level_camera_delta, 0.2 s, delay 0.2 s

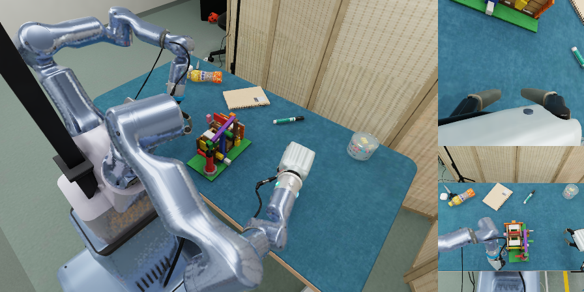R 203 616 506, -16 82 55, 48 -42 77, 26, tips -6 72 133, -4 121 140, -12 86 85, -30 85 81, -49 91 78. L -121 658 692, 65 75 10, -68 64 -35, 29, tips -8 69 135, -6 122 142, 5 86 86, 23 87 81, 41 93 79. Camera 780, 0 73 68, 100 0 0

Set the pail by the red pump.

R500500500500500500504t500500500i500500500m500500500 L517509467485472495471t500500500r500500500
